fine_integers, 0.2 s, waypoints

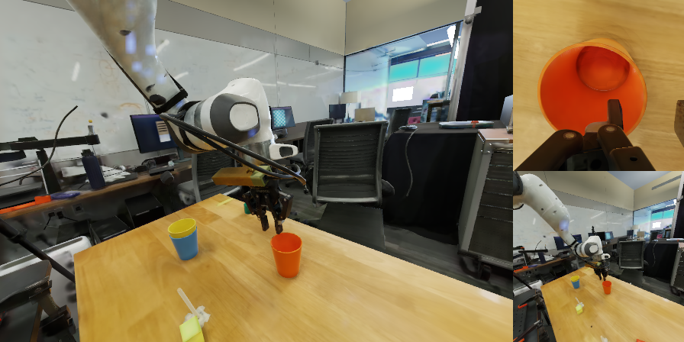R 641 -65 113, 2 -12 -99, -21 97 -12, 39. Camera 361 -370 381, 61 74 -28, 75 -65 -10
64111,-6481,11270,-3327,31102,-1889,3930

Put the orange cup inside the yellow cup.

64203,-6658,11218,-3510,31065,-1771,3988
